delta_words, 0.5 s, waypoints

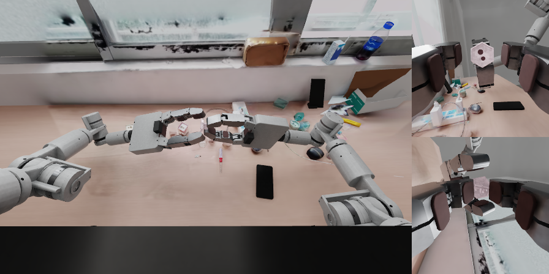R 2 568 397, -97 -23 -1, 23 -97 9, 25. L -16 561 400, 94 -34 -5, 0 14 -99, 82. Base. Head 0 58. Camera 822, 0 85 53, 100 0 0

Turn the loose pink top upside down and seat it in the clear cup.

R close 1 L right 3 up 5 near 2 tipaway 0 close 3 B500500500
